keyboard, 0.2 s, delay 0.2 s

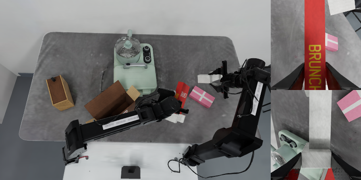R 398 695 356, -34 81 47, 15 54 -82, 41. L 220 716 247, 62 59 52, 78 -43 -44, 26. Camera 941, 4 92 39, 100 -4 0

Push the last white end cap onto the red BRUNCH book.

R> a40 r15 s7 k2 e2 j9 x41 L> s1 x26
